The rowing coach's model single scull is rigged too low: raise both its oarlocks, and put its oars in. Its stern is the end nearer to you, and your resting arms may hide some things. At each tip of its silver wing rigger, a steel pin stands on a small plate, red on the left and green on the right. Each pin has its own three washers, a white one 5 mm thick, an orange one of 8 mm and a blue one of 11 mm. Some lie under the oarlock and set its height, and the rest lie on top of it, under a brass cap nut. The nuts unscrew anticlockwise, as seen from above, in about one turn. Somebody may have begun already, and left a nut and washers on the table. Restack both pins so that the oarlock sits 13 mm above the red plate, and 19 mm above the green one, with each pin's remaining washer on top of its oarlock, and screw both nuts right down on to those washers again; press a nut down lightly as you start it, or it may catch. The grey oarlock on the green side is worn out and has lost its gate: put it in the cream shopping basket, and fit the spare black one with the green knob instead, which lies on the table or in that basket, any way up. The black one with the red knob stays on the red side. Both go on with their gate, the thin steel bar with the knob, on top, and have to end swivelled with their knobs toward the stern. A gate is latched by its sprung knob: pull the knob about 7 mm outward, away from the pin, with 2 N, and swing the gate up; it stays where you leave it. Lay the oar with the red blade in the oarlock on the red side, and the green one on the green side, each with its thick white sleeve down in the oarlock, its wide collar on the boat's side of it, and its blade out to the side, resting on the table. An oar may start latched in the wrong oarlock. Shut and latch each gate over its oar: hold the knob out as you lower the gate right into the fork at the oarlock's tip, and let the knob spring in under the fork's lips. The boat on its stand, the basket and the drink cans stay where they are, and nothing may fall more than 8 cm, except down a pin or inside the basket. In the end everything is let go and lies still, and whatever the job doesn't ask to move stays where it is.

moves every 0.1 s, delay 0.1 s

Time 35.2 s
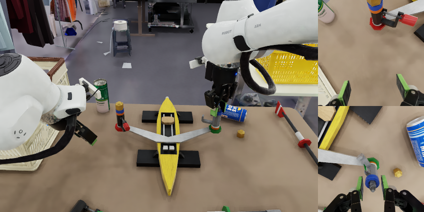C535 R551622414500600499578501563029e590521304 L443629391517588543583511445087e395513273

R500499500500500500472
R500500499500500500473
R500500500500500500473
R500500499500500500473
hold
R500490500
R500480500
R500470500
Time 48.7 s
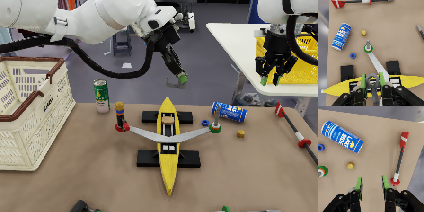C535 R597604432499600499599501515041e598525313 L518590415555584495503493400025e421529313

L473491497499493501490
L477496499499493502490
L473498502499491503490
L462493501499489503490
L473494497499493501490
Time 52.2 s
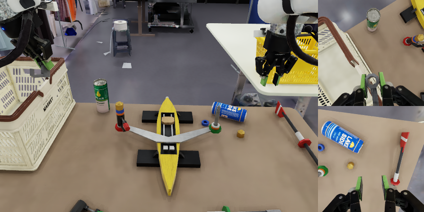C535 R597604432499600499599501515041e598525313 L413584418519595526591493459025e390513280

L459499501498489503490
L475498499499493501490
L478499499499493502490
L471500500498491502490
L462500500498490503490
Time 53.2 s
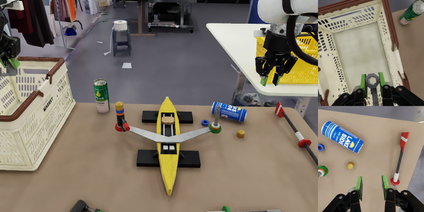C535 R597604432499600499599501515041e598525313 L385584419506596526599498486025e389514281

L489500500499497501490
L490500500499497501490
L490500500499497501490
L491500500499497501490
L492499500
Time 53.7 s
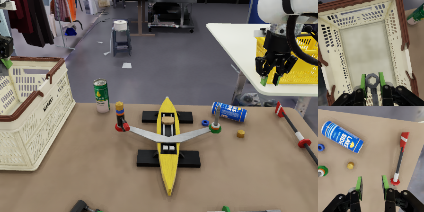C535 R597604432499600499599501515041e598525313 L381584419503597526600499491025e389514281

L491500500499497500490
L493500500
L497500500
hold
hold
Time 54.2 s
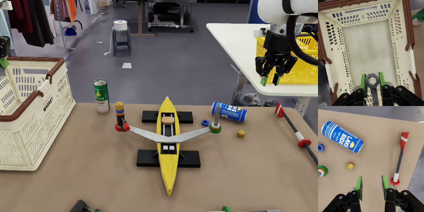C535 R597604432499600499599501515041e598525313 L378584419502597525600499493025e389514283

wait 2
L498506508501495501490
L498513516502490501490
L499522526503486501490
L499525528503484501490
L498515519502489501490
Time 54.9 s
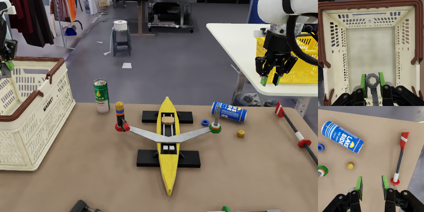C535 R597604432499600499599501515041e598525313 L378591428497596528599500512025e391515289

L498516514502489501490
L498519514503486500490
L498532515502491501490
L501538512
L499528506
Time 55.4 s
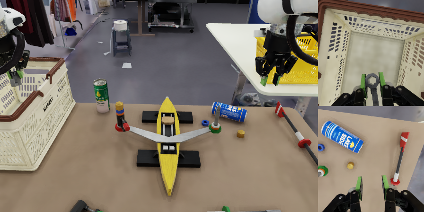C535 R597604432499600499599501515041e598525313 L378604434491595529596501527025e393517298

L499527502
L500531500
L500537500
L500537501
L500534501
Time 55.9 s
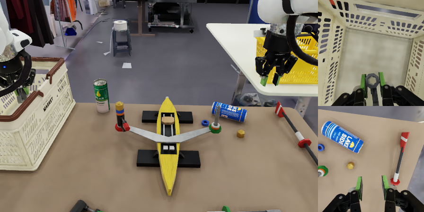C535 R597604432499600499599501515041e598525313 L377621435491595529596501527025e395519304

L500530501
L500519501
L500514501
L500513500
L499517500
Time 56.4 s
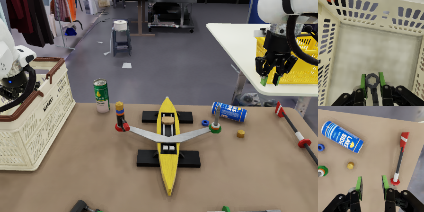C535 R597604432499600499599501515041e598525313 L377631435491595529596501527025e396521309

L500514501
L500508500
L500506500
L500507500
L500508500
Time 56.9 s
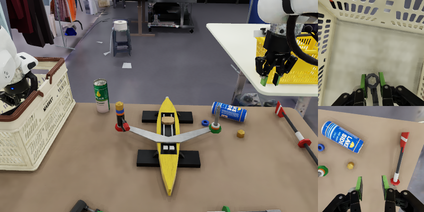C535 R597604432499600499599501515041e598525313 L377637435491595529596501527025e396523311

L500507500
L499505500
L499505500
L500503501501500499517
L500502501501500499517
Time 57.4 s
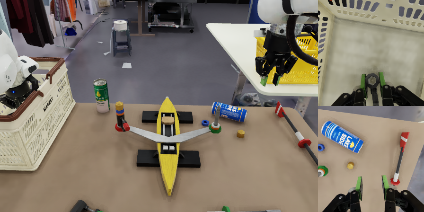C535 R597604432499600499599501515041e598525313 L377639435491595530596500527025e397523313

L500500500500500500517
L500501499500500500510
hold
hold
hold
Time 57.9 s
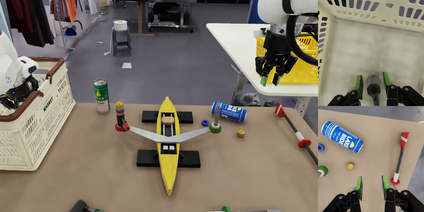C535 R597604432499600499599501515041e598525312 L377639435491595530596500527042e396523312

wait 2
R491500497502496501500 L500488500
R482501493505493502500 L500477500
R474501489507491504500 L500465499
R473502488507490504500 L500464499
R476502490506491504500 L500467500
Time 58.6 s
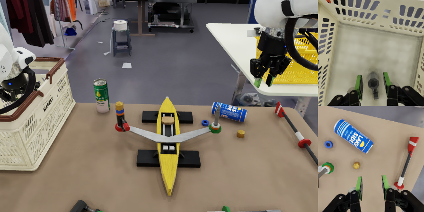C535 R588604429495600507596503528041e597521305 L377627435492595531596499527042e395521307

R474502490507491504500 L500468500
R473501489507490505500 L499466499
R475501489507491504500 L500468499
R473502489507490504500 L500472499
R469502488508488505500 L500476499
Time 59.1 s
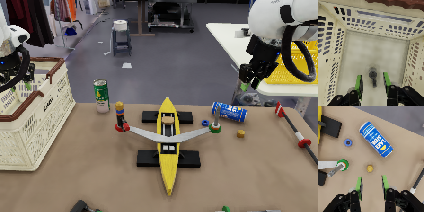C535 R575605425486598517589504545041e597517296 L378611435492595530596499527042e394518301

R475502489506491504500 L499483499
R477501490506491504500 L499487499
R473501490508489505500 L499491500
R476501491506492505500 L500493500
R479502490507491504500 L500494499
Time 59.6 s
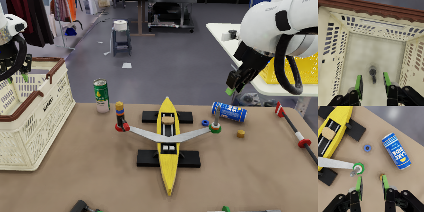C535 R560606419475593526580504560041e596515289 L378604435492595530596499527042e394517299

R478502492508487505500 L500496499
R473505490508489506500 L499497499
R477507490506492504500
R487512496505494503500
R494520499504494503500
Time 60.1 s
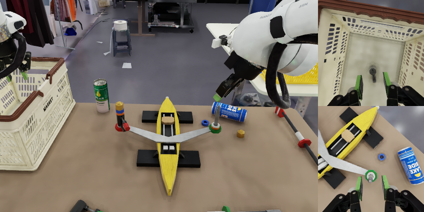C535 R549608415464588531567501574041e595514285 L377603435492595530596499527042e393517298

R500527501502497502500
R500525503
R498519502
R499515502
R499513501
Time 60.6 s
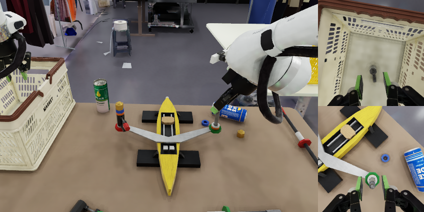C535 R550619415462587532566501576041e594515289 L377603435492595530596500527042e393517298

R499511502
R499509501
R499508502
R499508502
R498507502
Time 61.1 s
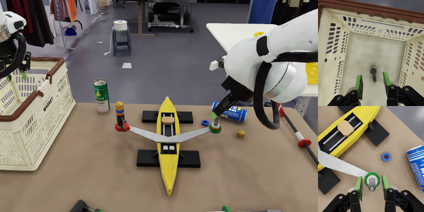C535 R550624415462587532566501576041e593515292 L377603435492595530596500527042e393517298

R499507501
R499505501
R499503502
R498500502
R499500502
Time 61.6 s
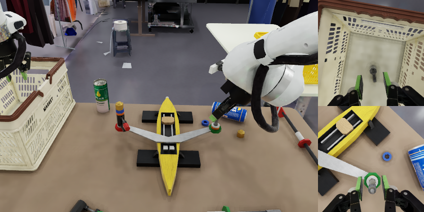C535 R550626415462587532566501576041e593516293 L377603435492595530596500527042e393517298

hold
hold
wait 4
R501506499
R501511498501500500500
R502513498
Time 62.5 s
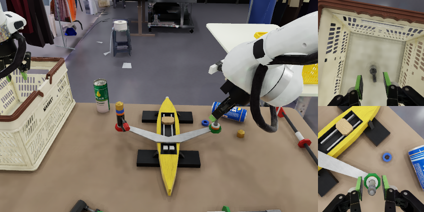C535 R550628415462587532565501576041e593516294 L377603435492595530596500527042e393517298

R501509498
R500505499
R500506500
R500508499
R500506499
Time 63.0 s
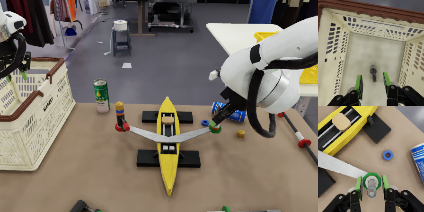C535 R550632415462587533566500576041e592517296 L377603435492595530596500527042e393517298

R500503499
R500503500
R500502500500500500460
R500501500500500500460
R499499500500500500462
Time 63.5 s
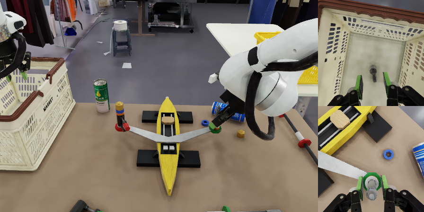C535 R550634415462587533566500576033e592517297 L377603435492595530596500527042e393517298

R499500499500500500472
R500500499500500500474
R500500499500500500474
R500500499500500500474
hold
R500490499
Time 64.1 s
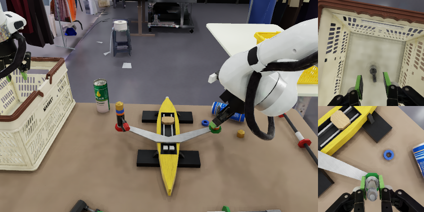C535 R550634415462587533565500576027e592517296 L377603435492595530596500527042e393517298

R500480500
R500469499
R500467500
R500468500
R500468500
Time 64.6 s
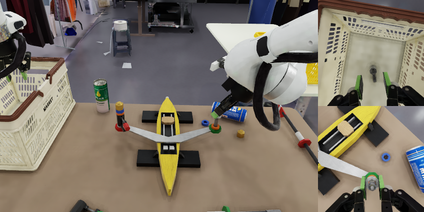C535 R550620415462586533566500576027e594515289 L377603435492595530596500527042e393517298

R500468500
R500468500
R506478496
R514487492
R524501487
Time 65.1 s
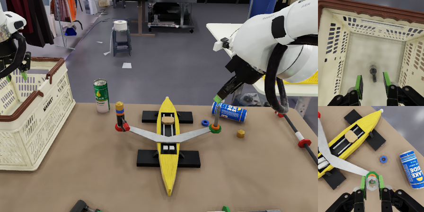C535 R552607414462586533566500575027e596513282 L377603435492595530596500527042e393517298

R529508483
R528512483
R526512485
R525513485
R528515484
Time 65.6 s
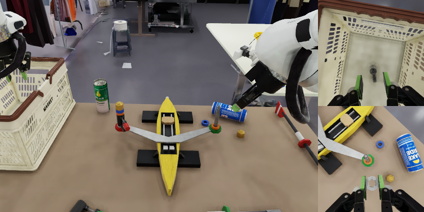C535 R566613406462587532566500576027e599512276 L377603435492595530596500527042e393517298

R526517485
R523520487
R521523489
R518526490
R515529492
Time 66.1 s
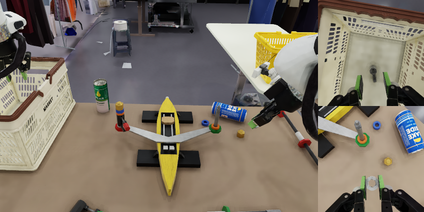C535 R578624398462587532566500576027e600512274 L377603435492595530596500527042e393517298

R514532493
R513531494
R510527495
R508523497
R504513500
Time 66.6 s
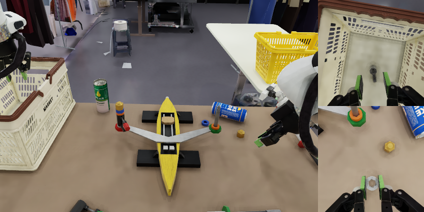C535 R584639395462587532566500576027e600513280 L377603435492595530596500527042e393517298

R502510500
R501510500
R502514500
R502512501
R500506502
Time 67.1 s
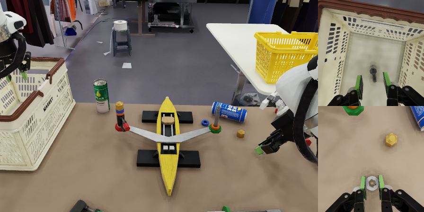C535 R585644394462587532566500576027e599514285 L377603435492595530596500527042e393517298

R500505502
R500506501
R500508502
R500507502
R500505502
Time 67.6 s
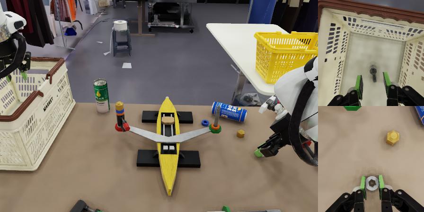C535 R585648394462587532566500576027e599514288 L377603435492595530596500527042e393517298

R500502501500500500515
R500500501500500500515
R500500501500500500515
R500500501500500500508
hold
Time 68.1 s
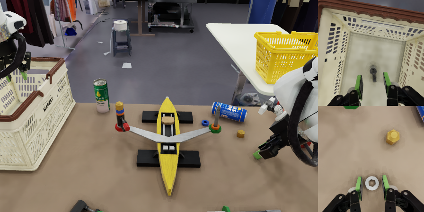C535 R585648394462587533566500576042e599514288 L377603435492595530596500527042e393517298

hold
R500489501
R500479501
R495462504498504499500
R491455506495508498500
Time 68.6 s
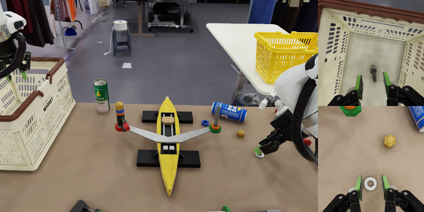C535 R585640396463587533567501574042e599513284 L377603435492595530596500527042e393517298

R486451511493511497500
R485452513492512497500
R486454515491513496500
R485454516491513495500
R482461519491513495500
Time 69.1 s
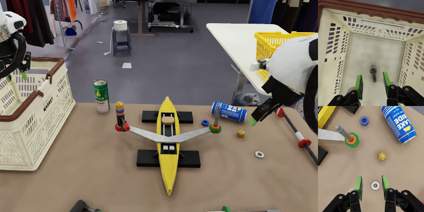C535 R576615403475593528582505557042e599512276 L377603435492595530596500527042e393517298

R481468521491513496500
R479483524492512496500
R477491526494510496500
R478495524495509497500
R479503523494509497500
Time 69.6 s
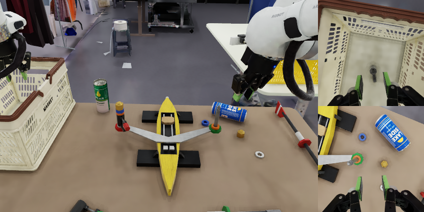C535 R565606415485597521592506538042e596514287 L377603435492595530596500527042e393517298

R480510522494509497500
R481514520495508497500
R483518518495509498500
R487521515494510497500
R488522514495508497500
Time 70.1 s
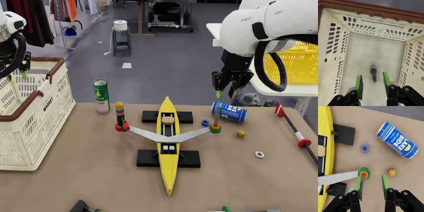C535 R556614424491599513598506521042e592520303 L377603435492595530596500527042e393517298

R488525513495508497500
R490525511495509498500
R491528511495508497500
R494519509497505498500
R496512506497504498500
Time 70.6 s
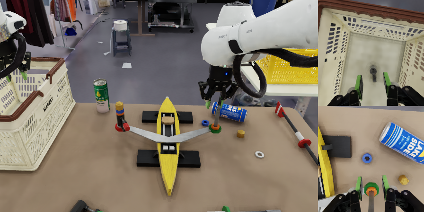C535 R551628430497600506600503508042e588528316 L377603435492595530596500527042e393517298

R496509505497504499500
R495514506497504499500
R496513506498503499500
R498507504499503499500
R498505503
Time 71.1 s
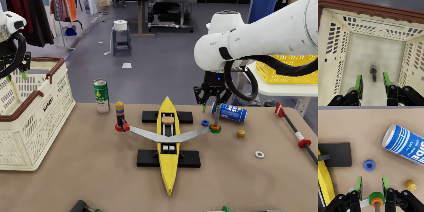C535 R549634432498600502600502501042e586533322 L377603435492595530596500527042e393517298

R498506503499502499500
R499506503
R498505503498502499500
R499505502
R500503502
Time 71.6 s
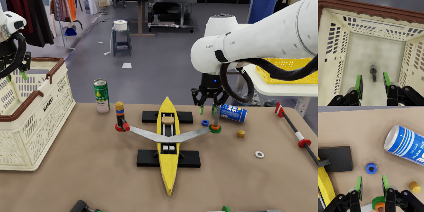C535 R547637433499600500600501498042e585535324 L377603435492595530596500527042e393517298

hold
R501498500
hold
hold
hold
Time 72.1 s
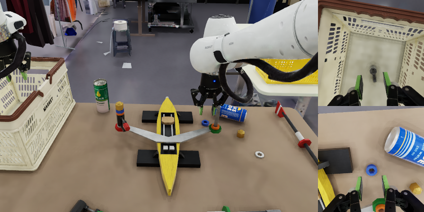C535 R548637434499600500600501498042e585537325 L377603435492595530596500527042e393517298

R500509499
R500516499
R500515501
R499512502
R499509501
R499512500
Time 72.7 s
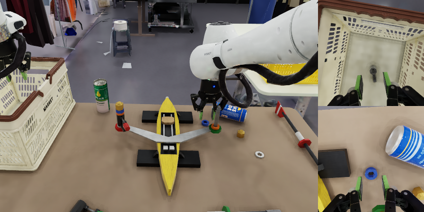C535 R548643433499600500600501498042e585538326 L377603435492595530596500527042e393517298

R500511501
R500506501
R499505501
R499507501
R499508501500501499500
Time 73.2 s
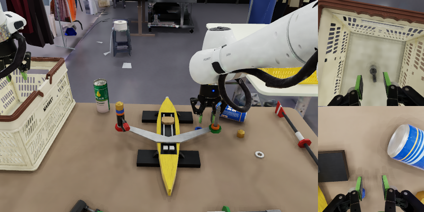C535 R548647433499600500600501498042e584538327 L377603435492595530596500527042e393517298

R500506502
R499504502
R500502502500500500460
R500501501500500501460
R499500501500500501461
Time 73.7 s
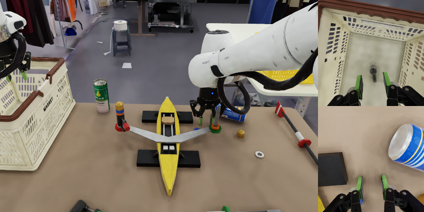C535 R548648433500600499600500498029e584539328 L377603435492595530596500527042e393517298

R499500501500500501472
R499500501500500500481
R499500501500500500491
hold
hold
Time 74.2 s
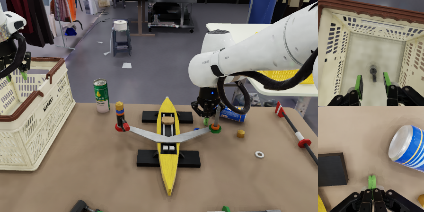C535 R548648433500600499600500498000e584539328 L377603435492595530596500527042e393517298

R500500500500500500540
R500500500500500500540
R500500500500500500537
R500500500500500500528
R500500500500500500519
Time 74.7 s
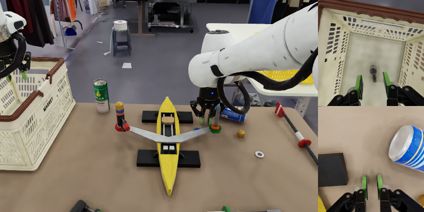C535 R548648433500600499600500498031e584540328 L377603435492595530596500527042e393517298

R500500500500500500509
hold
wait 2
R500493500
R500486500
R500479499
